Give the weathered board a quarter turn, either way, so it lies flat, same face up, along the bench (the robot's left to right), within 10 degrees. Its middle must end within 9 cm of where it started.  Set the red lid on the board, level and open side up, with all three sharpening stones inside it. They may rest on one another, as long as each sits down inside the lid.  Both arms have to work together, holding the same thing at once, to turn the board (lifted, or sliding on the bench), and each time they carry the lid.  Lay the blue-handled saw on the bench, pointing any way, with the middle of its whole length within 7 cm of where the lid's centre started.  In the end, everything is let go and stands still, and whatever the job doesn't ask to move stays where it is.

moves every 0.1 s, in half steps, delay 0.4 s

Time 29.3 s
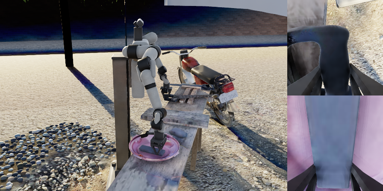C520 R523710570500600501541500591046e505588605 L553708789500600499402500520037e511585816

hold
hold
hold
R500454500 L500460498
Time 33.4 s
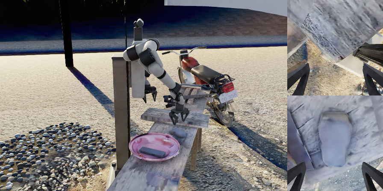C520 R560693634500600500576500565084e508576606 L517695733521590462411501454079e499600815

hold
hold
hold
hold
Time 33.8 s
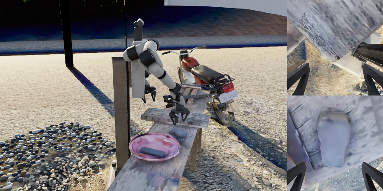C520 R561693634501600500576500565084e508577606 L515695733520590462411500454079e498601815

hold
R500530500
R500560496
R496560500
R496546508
R504540506
R506540502
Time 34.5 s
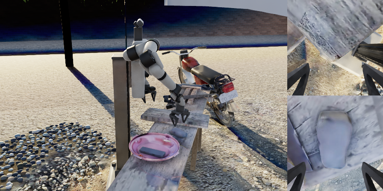C520 R561699633500600499577501564084e509581606 L515695733520590462411500454079e498600815

R500542504
R502524504502500498460
R502506506502500498460
R504498502500500498460
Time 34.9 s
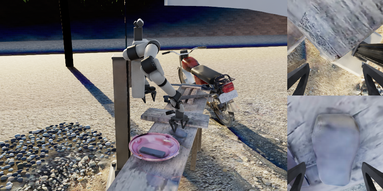C520 R560707633500600499577501564084e511588606 L515695733520590462411500454079e498600815

R502498500500500500462
R502498500500500498462
R502498500500500498462
R500452496
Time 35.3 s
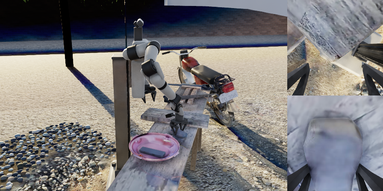C520 R560711633500600500577500564064e511592607 L515695733520590462411500454079e498600815

R498404494500498500490
R490406470498492498490
R478436444496486496490
R458460440498486500490
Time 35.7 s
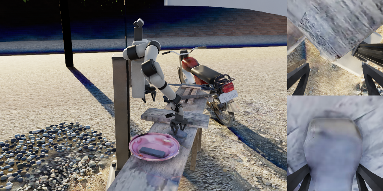C520 R560710634500600500577500564064e511590607 L515695733520590462411500454079e498600815

R448476442498484502490
R456486448500482498490
R452494446500482498490
R464496460500490500490
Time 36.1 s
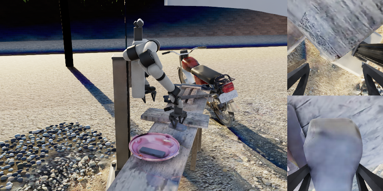C520 R554696626500600500572500569064e507576606 L515695733520590462411500454079e498600815

R462496456498490502490
R456496454500484500490
R448496444500482500490
R460494452498490502490
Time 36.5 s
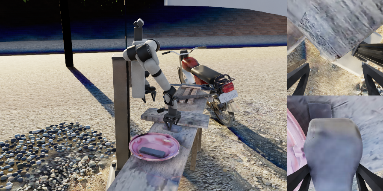C520 R547695619501600500565499576064e504570606 L515695733520590462411500454079e498600815

R460496458500490502490
R454496458502484502490
R444496444500484502490
R458494452498490502490
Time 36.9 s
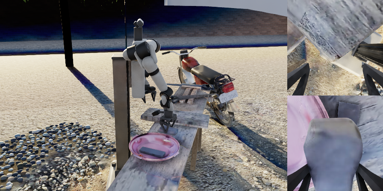C520 R538694608501600499556500583064e502567606 L515695733520590462411500454079e498600815

R462510462500490502490
R462526462500486500490
R462530460500488500490
R478544480
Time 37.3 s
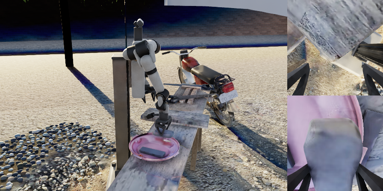C520 R530694599501600499548500588064e502566606 L515695733520590462411500454079e498600815

R496562496
R506552506
R500530510
R498516500
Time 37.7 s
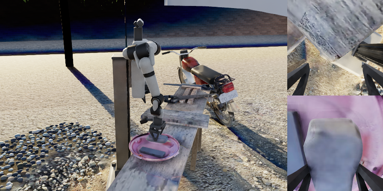C520 R522700593500600500542500591064e502570606 L515695733520590462411500454079e498600815

R504508492498500500514
R506502498500500500509
R502498500500498500508
hold
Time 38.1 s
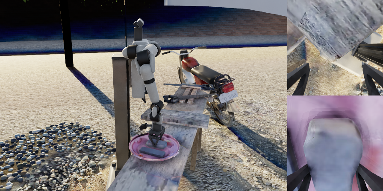C520 R522709594500600501541499591064e504578605 L515695733520590462411500454079e498600815

hold
hold
R500454500
R502410502
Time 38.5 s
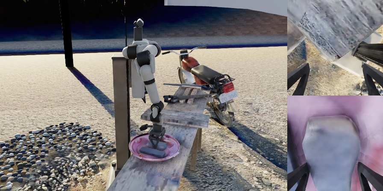C520 R523709593500600500541500591071e503577605 L515695733520590462411500454079e498600815

R528394506498508502500
R550408518498516504500
R562448534500516504500
R566480538502516504500
R564496542502516504500
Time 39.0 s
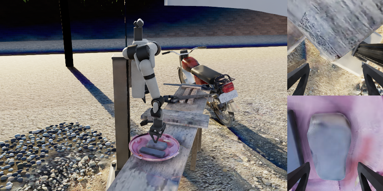C520 R524699594500600500541500591071e503570606 L515695733520590462411500454079e498600815

R562500548504516506500
R564498546504516506500
R566498546504516504500
R562500544502516504500
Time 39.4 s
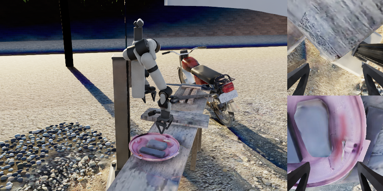C520 R536690601495600501553502585071e502564607 L515695733520590462411500454079e498600815

R562500544504516506500
R564500546504518504500
R566498544504516504505
R566500544504516504505
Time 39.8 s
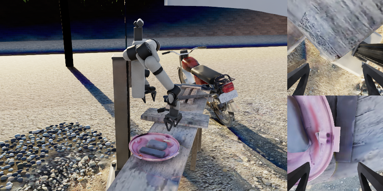C520 R548690610492600503563503578071e505570606 L515695733520590462411500454079e498600815

R568498542504518504500
R566498546504518504500
R566498546504516504500
R566498546504516504500
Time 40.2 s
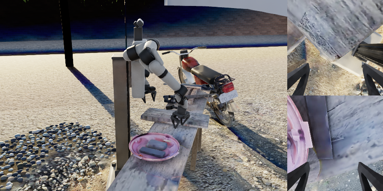C520 R561690618488599506571504570075e509577606 L515695733520590462411500454079e498600815

R566500546504518504500e524550508
R564498546506518504500e524552512
R556504548506516506500
R550510548506516508500
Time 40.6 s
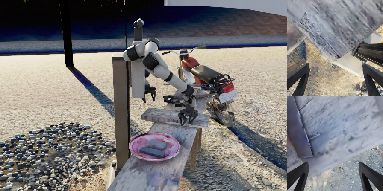C520 R572690625486599509578506562075e514583607 L515695733520590462411500454079e498600815

R562502552508516504500
R570494550506516502500
R568494546506518502500
R564496550508518504500
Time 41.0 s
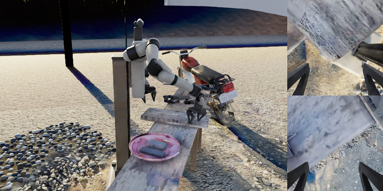C520 R585690632484598513585507553075e520593609 L515695733520590462411500454079e498600815

R558496546506516504500
R540496534504508502500
R534496528504506500505
R532498520502508502505
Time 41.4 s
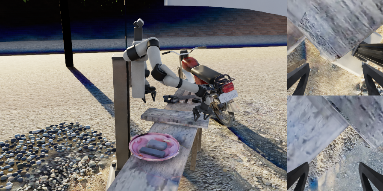C520 R599690642483597519591508541075e527601615 L515695733520590462411500454079e498600815

R530496520502508502500
R526496522502506500500
R522496514502506500500
R518498508
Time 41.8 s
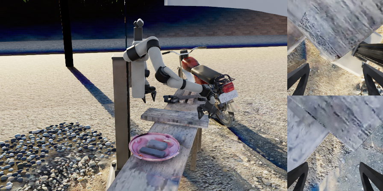C520 R606690647483596523593508535078e533606620 L515695733520590462411500454079e498600815

R516496508500504502500
R514496510
R516496510500504500500
R516496508e516488512
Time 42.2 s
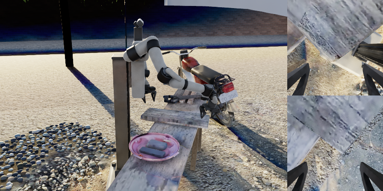C520 R610690650484595525594508532079e535607623 L515695733520590462411500454079e498600815

R510498506e512488508
R508494504
R502496506
R502498504
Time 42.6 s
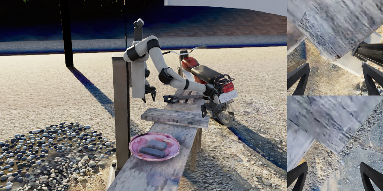C520 R613690651483595525595509529079e538608626 L515695733520590462411500454079e498600815

hold
R502498504
R502498504
hold
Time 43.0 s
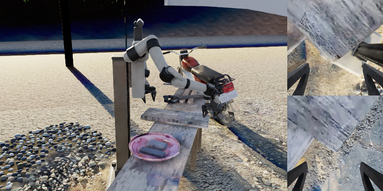C520 R613690651484596525595509529079e539607626 L515695733520590462411500454079e498600815

hold
R498522504502502502500 L502514504502502502500
R496546502504504506500 L502528508504506502500
R490560502504504508500 L502536510506508502500
R486564504502504508500 L500536510506508502500
R490560508 L502542502504506502500
R494556508 L504550498
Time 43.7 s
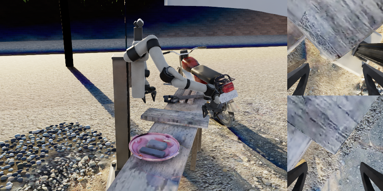C520 R614693652483595527596509528079e540608629 L515697734518591463411500455079e498602815

R492548510 L506546492
R488542512 L506540488
R486528512502498502465 L506524484496500500465
R484518510500498502465 L510510484496498498465
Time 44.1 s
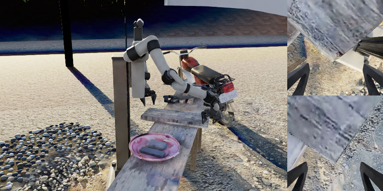C520 R613705652481594528596512525079e543613635 L515705736516593466409501459079e498606814

R488510506500498502478 L510500486496498498479
R492506506 L518498488
R492506512 L524494484496498494500
R490506514502498502500 L528492480494498492500
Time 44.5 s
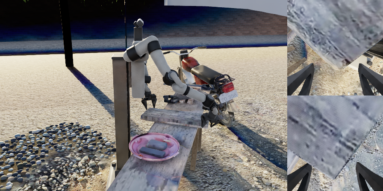C520 R611710653480594528596513525046e545616639 L515711734515593465409500459046e498611812

R488506516 L532488478494498492500
R488506518504496504500 L538486476492498490500
R488504520504496504500 L542482472492498488500
R488502524504494502500 L548480470490498488500
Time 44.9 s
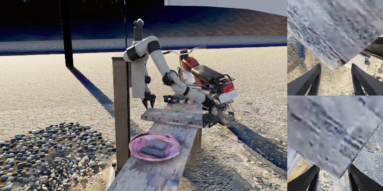C520 R611710653481594527596512525042e544616639 L515711734515593466409499459045e497611812

R486502522504494504500 L550474468490498486500
R486500524504496504500 L552470466490496486500
R484500524504496504500 L552470466490496486500
R484494524506494504500 L554462464488496484500
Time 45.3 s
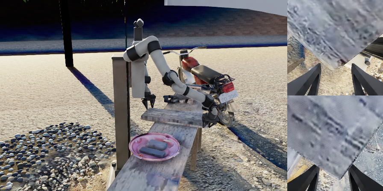C520 R611710653481594527596512525044e544616638 L515711734515593466409499459045e497611812

R480492522506494506500 L558454462488496484500
R480498522504492508500 L556458464488496484500
R480502524504492508500 L556466466488496484500
R480504526504492506500 L556470466488496484500
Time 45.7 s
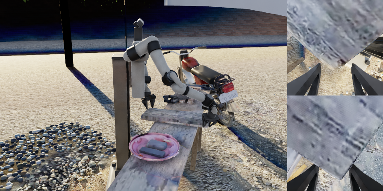C520 R611709654482594528596511525045e543616637 L515710734515593466409499459045e497611812

R482504528504492506500 L556470466488496484500
R480506526506492506500 L556470466488496484500
R480506526506494506500 L556470466488496484500
R482504528506492506500 L556470466488496484500
